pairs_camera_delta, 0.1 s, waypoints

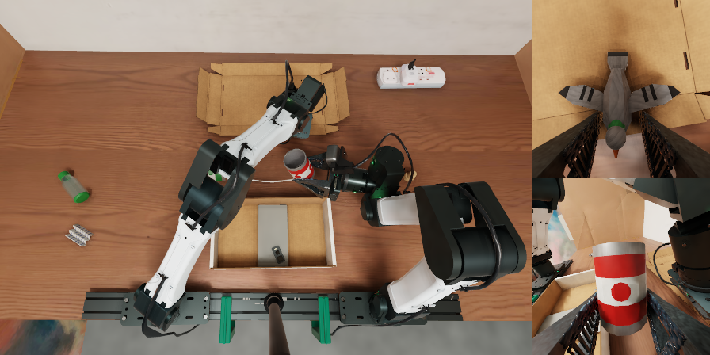R 84 -16 699, -98 -17 13, 20 -90 39, 52. L 71 -151 865, 5 -10 99, 99 16 -4, 52. Camera 790, 1 -32 -95

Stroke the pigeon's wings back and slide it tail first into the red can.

R: position x=+0 y=+0 z=-1 rotation rx=+0.5 ry=-0.1 rz=-0.1 grip=-12 | L: position x=-4 y=+2 z=+3 rotation rx=-0.6 ry=-0.1 rz=+0.0 grip=-1
